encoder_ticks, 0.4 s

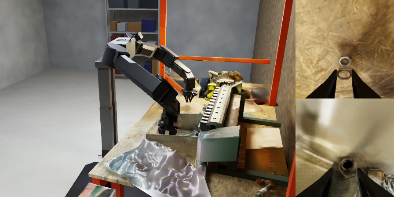R joints -70 40 119 -93 -49 47 75, 416 -298 37, -9 -49 -87, 89 36 -29, 43. L joints 58 -54 -90 76 60 -28 -57, 527 351 42, 0 0 -100, -85 -52 0, 26. Torso joints 37. Base. Camera 533 -1683 797, -15 93 -34, 99 16 0
1256,2506,3397,991,1492,2581,2905,43,2713,1437,1028,2917,2725,1731,1399,26,37,0,0,2048

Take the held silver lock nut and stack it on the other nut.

1272,2506,3383,1005,1510,2590,2896,44,2703,1447,1025,2901,2715,1731,1416,0,37,0,0,2048
